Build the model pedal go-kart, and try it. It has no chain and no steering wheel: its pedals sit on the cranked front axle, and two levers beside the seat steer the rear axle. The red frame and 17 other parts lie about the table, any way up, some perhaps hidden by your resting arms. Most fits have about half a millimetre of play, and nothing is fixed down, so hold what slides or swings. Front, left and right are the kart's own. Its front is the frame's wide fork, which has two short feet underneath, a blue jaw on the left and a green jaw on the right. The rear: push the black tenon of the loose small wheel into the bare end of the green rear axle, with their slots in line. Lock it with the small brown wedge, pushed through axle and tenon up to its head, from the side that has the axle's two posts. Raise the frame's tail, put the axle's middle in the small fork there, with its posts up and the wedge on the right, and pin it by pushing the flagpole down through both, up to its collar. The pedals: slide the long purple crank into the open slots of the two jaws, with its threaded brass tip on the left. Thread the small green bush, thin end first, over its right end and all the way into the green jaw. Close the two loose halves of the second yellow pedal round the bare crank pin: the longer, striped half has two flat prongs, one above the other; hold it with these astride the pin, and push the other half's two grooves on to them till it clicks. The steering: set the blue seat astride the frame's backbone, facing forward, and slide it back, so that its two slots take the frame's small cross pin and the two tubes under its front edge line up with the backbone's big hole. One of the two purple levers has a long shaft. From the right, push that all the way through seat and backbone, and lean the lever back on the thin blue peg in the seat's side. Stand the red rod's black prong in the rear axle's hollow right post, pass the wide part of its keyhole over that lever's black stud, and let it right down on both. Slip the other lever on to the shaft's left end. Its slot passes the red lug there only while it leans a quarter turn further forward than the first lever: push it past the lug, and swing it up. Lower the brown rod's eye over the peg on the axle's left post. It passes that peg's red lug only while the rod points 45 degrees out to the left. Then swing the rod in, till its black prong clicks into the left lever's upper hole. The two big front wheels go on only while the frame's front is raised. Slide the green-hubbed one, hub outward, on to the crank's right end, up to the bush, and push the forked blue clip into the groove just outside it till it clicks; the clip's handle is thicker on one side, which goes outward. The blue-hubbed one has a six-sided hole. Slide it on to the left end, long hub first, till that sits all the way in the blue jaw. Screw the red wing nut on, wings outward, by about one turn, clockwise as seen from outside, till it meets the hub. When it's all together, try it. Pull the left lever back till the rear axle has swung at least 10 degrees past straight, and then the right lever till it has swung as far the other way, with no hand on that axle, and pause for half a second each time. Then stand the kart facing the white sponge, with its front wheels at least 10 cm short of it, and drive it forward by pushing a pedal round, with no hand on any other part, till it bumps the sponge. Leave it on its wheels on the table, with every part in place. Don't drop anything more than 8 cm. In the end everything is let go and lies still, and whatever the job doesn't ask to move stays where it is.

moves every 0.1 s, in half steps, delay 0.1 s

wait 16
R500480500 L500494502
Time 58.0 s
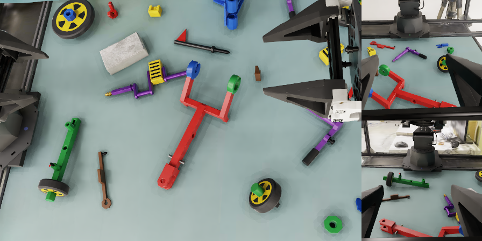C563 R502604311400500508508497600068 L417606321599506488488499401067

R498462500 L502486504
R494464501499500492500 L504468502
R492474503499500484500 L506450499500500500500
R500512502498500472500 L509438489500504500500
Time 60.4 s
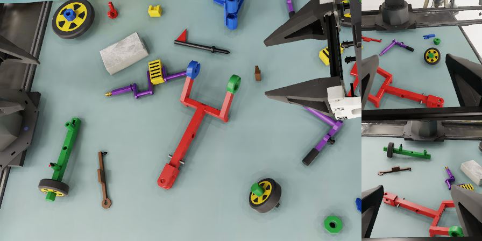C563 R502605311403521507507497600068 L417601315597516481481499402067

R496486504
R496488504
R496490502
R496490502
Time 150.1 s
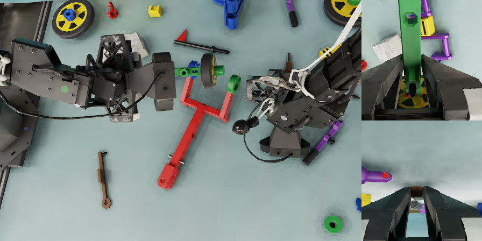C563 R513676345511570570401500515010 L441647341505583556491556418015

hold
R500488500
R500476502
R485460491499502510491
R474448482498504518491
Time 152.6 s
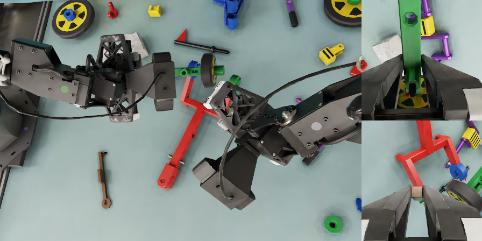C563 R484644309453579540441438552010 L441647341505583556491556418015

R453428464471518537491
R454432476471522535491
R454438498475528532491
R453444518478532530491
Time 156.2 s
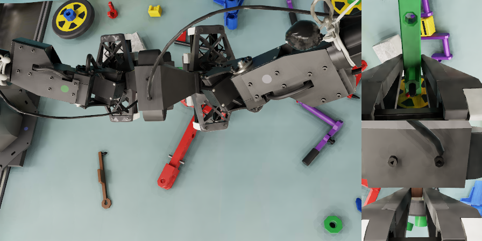C563 R470633327448570549509447584010 L441647341505583556491556418015

R496496500
R496498498
R496498498
R496498500
R496496500
R498496500
R498496498
R498496498
R498496498
hold
R498496500
hold
R498496500
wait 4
R498500502502496504491
R498504504503494508491
R503510506503494510491
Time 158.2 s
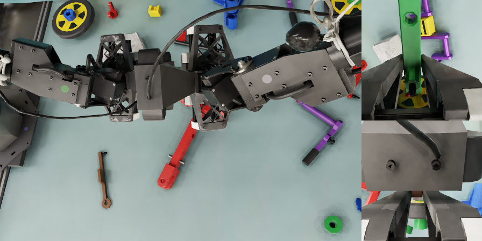C563 R469632327446568549509447584010 L441647341505583556491556418015

R505506508503494510491
R505506508503492510491
R507506507503492510491
R505506508503492510491
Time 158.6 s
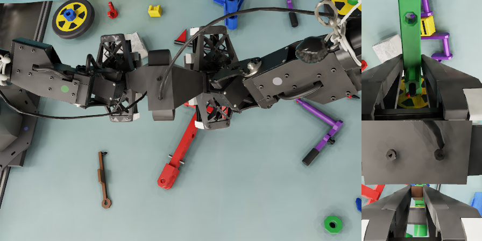C563 R468634328440564547509446584010 L441647341505583556491556418015

R504508506503492510491
R504506504503494506491
R506502503
R506500501
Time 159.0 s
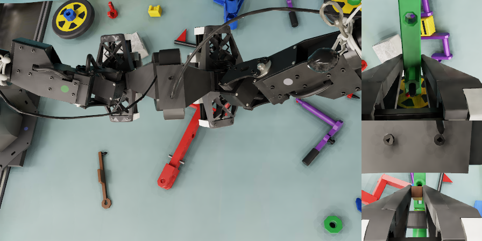C563 R468635329434560546508446584010 L441647341505583556491556418015

R506502501
R506500501
R506500501
R506502501
R508504501
R506502501
R506502501
R506500501
R506502501
R506502501
R506502501
R506500501
R506502501
R504502504
R504504504
R502502504
R502504504
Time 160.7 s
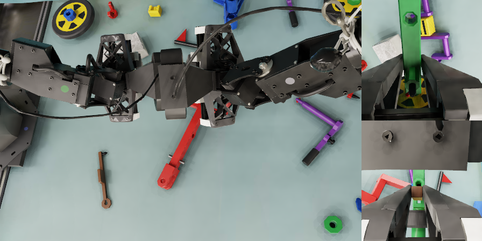C563 R468635329434560545508446583010 L441647341505583556491556418015

R502504504
R502506504
R504508504
R504510502
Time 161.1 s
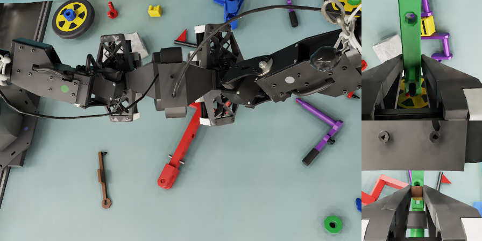C563 R468634329434560545508446583010 L441647341505583556491556418015

R504510504
R504512504500500496491
R504512506
R504512506
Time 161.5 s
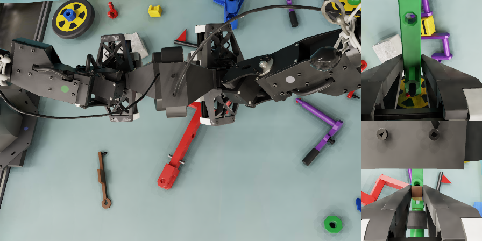C563 R468635330434560545508446584010 L441647341505583556491556418015

R504514504
R504518506
R505522510
R505522510
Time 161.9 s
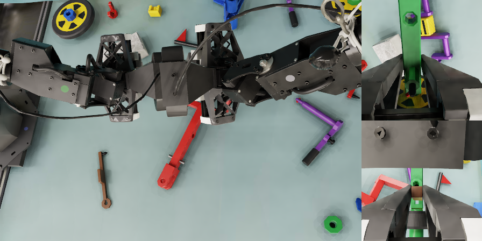C563 R468635330433559545508446584010 L441647341505583556491556418015

R507524511
R507524511
R507522511
R507524511
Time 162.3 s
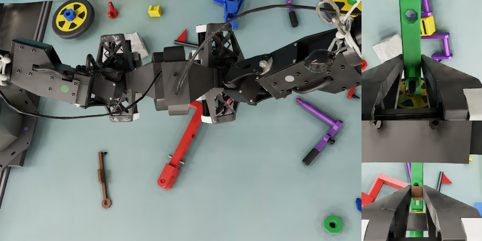C563 R468637331433559545508446584010 L441647341505583556491556418015

R507524513
R507522511
R505516508
R504514506
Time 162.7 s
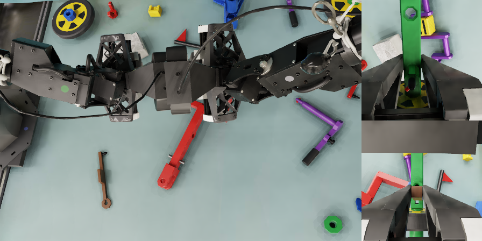C563 R469639332434560545508446584010 L441647341505583556491556418015

R504512506
R504510506
R504510504
R504510504
R504510504
R504510504
R502508504
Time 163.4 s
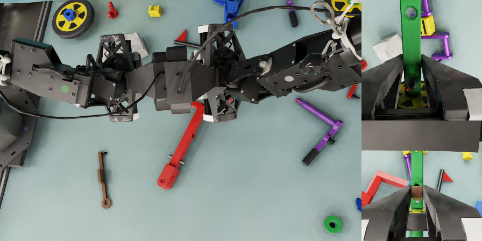C563 R469639333434560545508446584010 L441647341505583556491556418015

R504508502
R502504502
R502504502
R502504502
R502502502
R502502502
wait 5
R502500498
R502496498
R504496498501498506491
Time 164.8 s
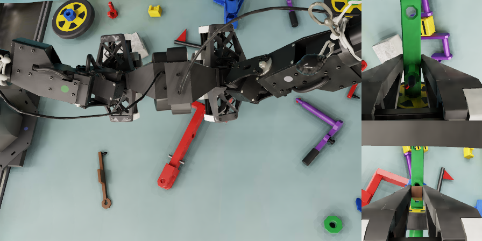C563 R469640333435561545507445584010 L441648341505583556491556418015

R506496496501494512491
R506496496501492516491
R506492497503492516491
R504492496505490516492
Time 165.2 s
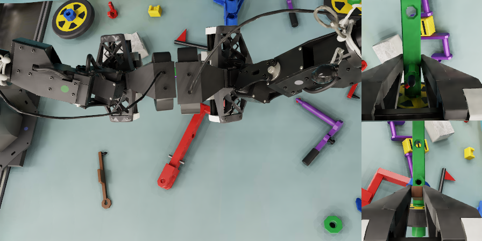C563 R470641333431557544509446584010 L441648341505583556491556418015

R506492496505490516492
R506492496505490516492
R506494497505490516492
R502492498503492512492
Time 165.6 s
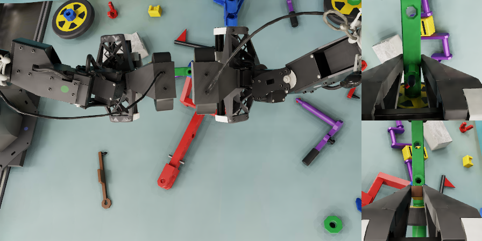C563 R472642333424550542511446584010 L441648341505583556491556418015

R500492496504494506492
R500492498
R500490496
R498490498
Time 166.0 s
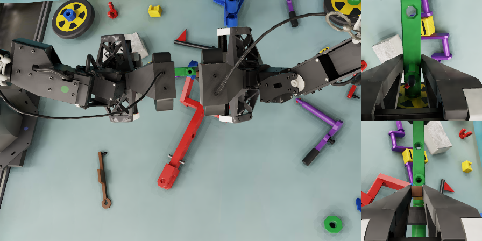C563 R472642333422547540510445583010 L441648341505583556491556418015

R498490498
R498490498
R500490498
R500490498
R500492498
R498494498
R498494498
R498494498
R498494498
R498494498
R498494498
R498494498
R498494498
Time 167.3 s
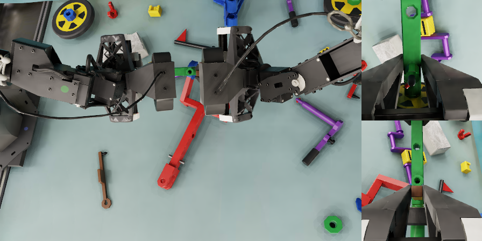C563 R472641333421547541510445583010 L441648341505583556491556418015

hold
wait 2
R498498496
R496498496
R496498494
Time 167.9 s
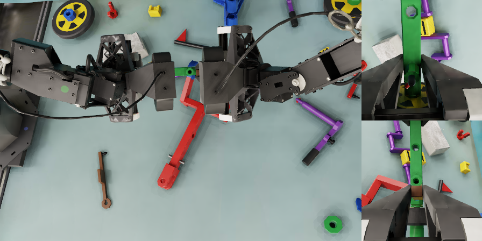C563 R472641333421546541511445583010 L441648341505583556491556418015

R495500492
R495502492
R496502494
R496502494
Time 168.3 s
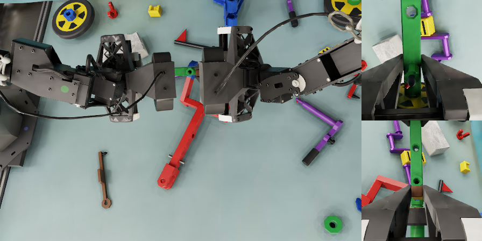C563 R472641333421546541511445583010 L441648341505583556491556418015

R496504496
R494504495
R496508494
R496508498
R496508498
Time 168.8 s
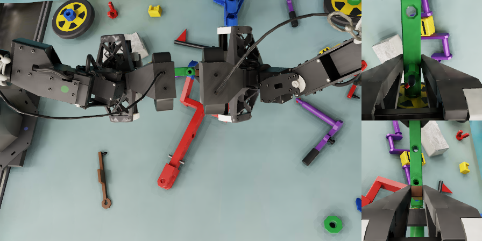C563 R472641333421546541512445583010 L441648341505583556491556418015

R496508500
R498508502
R498508502
R496508500
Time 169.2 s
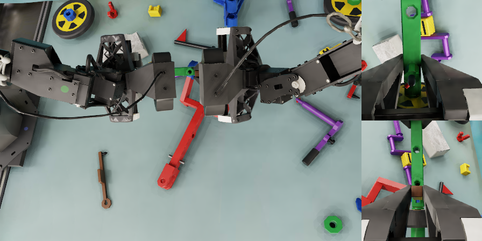C563 R471641332421545541511445583010 L441647341505583556491556418015

R498510502
R498508502
R498506502
R498508502
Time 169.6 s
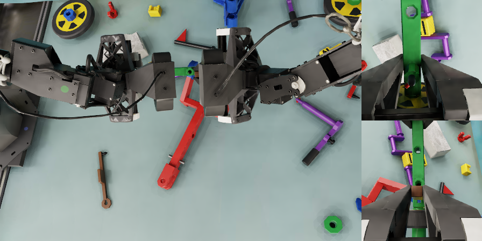C563 R471641332421545540511445583010 L441647341505583556491556418015

R498506502
R498506502
R498506502
R498506502
R498506502
R498506502
R498504502
hold
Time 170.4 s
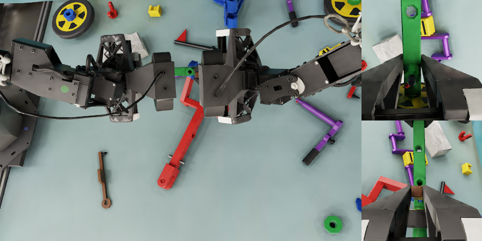C563 R471642332421546540510445583010 L441647341505583556491556418015

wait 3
R500500502
R500498502
R498498502
R498498504
hold
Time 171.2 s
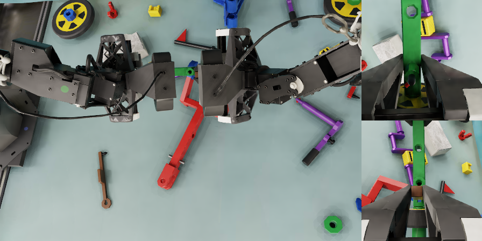C563 R471642333421546541510445583010 L441647341505583556491556418015

R500498504
hold
hold
R500498504
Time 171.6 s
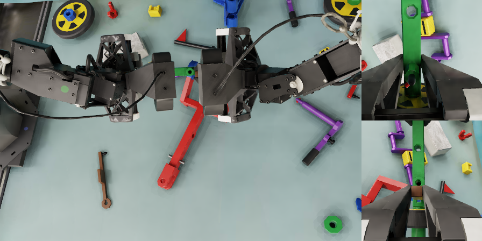C563 R471642333421546540510445583010 L441647341505583556491556418015

R500498504
R500498504
R500498504
R499500506
